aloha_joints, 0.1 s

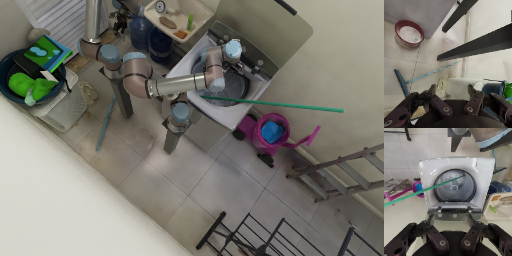R joints 45 -127 110 -94 -71 -41, 369 -360 1307, 48 -2 -88, 0 100 -2, 87. L joints 110 -56 116 -116 -87 -80, 291 564 784, -54 -15 -83, -82 -12 56, 87. Camera -504 -521 2448, 33 7 -94, 63 -76 16
[1.924, -0.975, 2.030, -2.023, -1.526, -1.392, 1.00, 0.790, -2.214, 1.915, -1.637, -1.245, -0.716, 1.00]

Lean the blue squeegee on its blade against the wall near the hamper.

[2.023, -0.792, 2.039, -2.057, -1.541, -1.554, 1.00, 0.790, -2.214, 1.915, -1.637, -1.245, -0.716, 1.00]
